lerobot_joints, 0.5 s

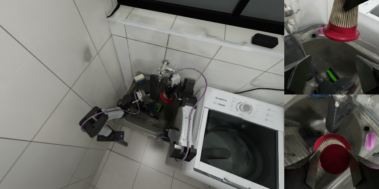R joints -12 58 65 -50 -32 -27, 272 -211 251, 72 38 -58, 48 -88 2, 58. L joints -40 84 27 61 28 -3, 251 -92 181, 37 -93 5, -93 -36 3, 87. Camera -128 -37 970, 46 2 -89, 1 -100 -2
{"right_j1.pos": -12.0, "right_j2.pos": 57.9, "right_j3.pos": 64.8, "right_j4.pos": -49.5, "right_j5.pos": -31.8, "right_j6.pos": -27.3, "right_grip.pos": 66, "left_j1.pos": -40.4, "left_j2.pos": 83.9, "left_j3.pos": 26.6, "left_j4.pos": 60.8, "left_j5.pos": 27.9, "left_j6.pos": -3.3, "left_grip.pos": 100}

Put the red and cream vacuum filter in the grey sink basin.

{"right_j1.pos": -7.9, "right_j2.pos": 58.7, "right_j3.pos": 62.0, "right_j4.pos": -49.2, "right_j5.pos": -34.8, "right_j6.pos": -29.4, "right_grip.pos": 34, "left_j1.pos": -42.6, "left_j2.pos": 91.0, "left_j3.pos": 27.2, "left_j4.pos": 72.7, "left_j5.pos": 30.2, "left_j6.pos": -4.7, "left_grip.pos": 100}
